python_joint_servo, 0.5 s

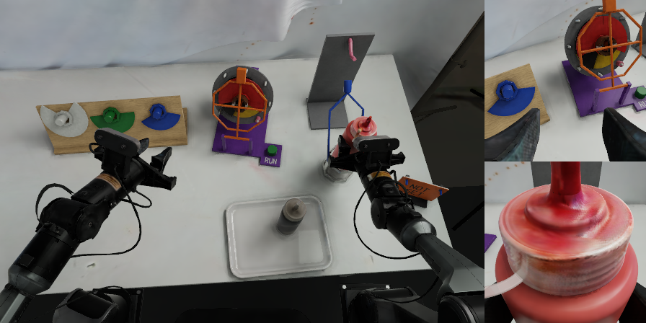R joints 6 78 -24 4 -25 -4, 362 -284 176, 91 3 -40, 3 -100 0, 67. L joints -22 59 -43 -12 20 12, 298 166 278, 78 -36 -51, -42 -91 0, 45. Camera -5 -8 871, 42 0 -91, -2 -100 -1
right.servo_j([0.103, 1.362, -0.423, 0.066, -0.429, -0.062])
right.gripper.move(0.067)
left.servo_j([-0.382, 1.028, -0.748, -0.207, 0.351, 0.204])
left.gripper.move(0.045)

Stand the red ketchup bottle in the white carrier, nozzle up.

right.servo_j([0.101, 1.404, -0.399, 0.051, -0.497, -0.045])
right.gripper.move(0.050)
left.gripper.move(0.046)
